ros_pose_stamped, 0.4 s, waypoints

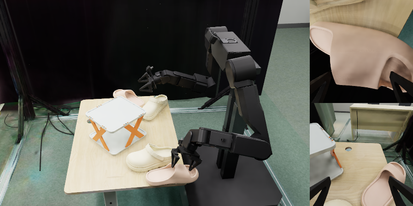R 446 -234 192, 95 1 -32, 2 -100 3, 99. L 283 359 69, 39 29 -87, -89 -10 -44, 99. Camera 513 1324 1122, -8 -82 -56, -99 10 0
right_pose: {position: {x: 0.4460, y: -0.2341, z: 0.1924}, orientation: {x: 0.814, y: 0.018, z: 0.581, w: 0.008}}
right_gripper: {position: 0.0989}
left_pose: {position: {x: 0.2833, y: 0.3589, z: 0.0687}, orientation: {x: -0.740, y: 0.623, z: -0.058, w: 0.247}}
left_gripper: {position: 0.0989}

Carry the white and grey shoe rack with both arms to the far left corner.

right_pose: {position: {x: 0.4657, y: -0.2254, z: 0.1861}, orientation: {x: 0.723, y: 0.190, z: 0.663, w: 0.034}}
right_gripper: {position: 0.0859}
left_pose: {position: {x: 0.2842, y: 0.3085, z: 0.1131}, orientation: {x: -0.728, y: 0.613, z: -0.113, w: 0.285}}
left_gripper: {position: 0.0925}
